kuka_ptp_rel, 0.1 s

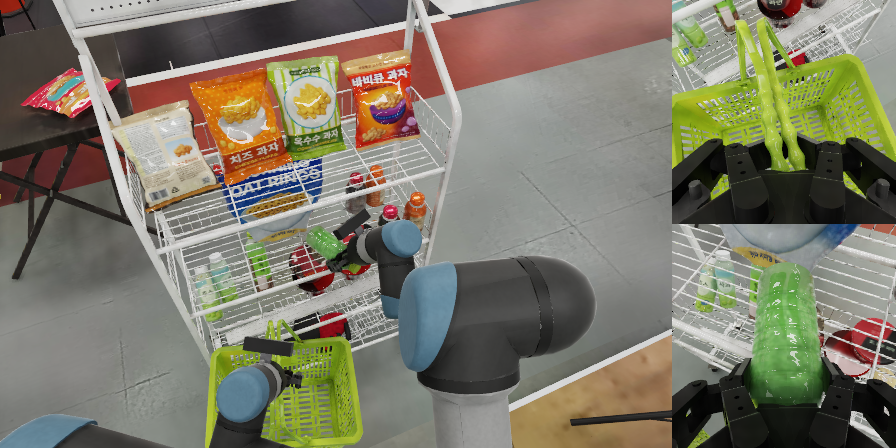R joints -195 -40 94 -175 -67 -33, 789 -231 721, 56 25 -79, 40 -92 -1, 58. L joints -217 -51 122 -189 -86 -6, 563 5 701, 41 -23 -88, -50 -86 0, 0. Camera 160 24 1656, 60 -23 -77, -37 -93 -1

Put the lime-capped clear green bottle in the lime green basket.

R: PTP_REL {A1 -0.08, A2 -0.55, A3 0.71, A4 -0.12, A5 0.04, A6 -0.08}
R: GRIP(17.7)
L: GRIP(0.4)
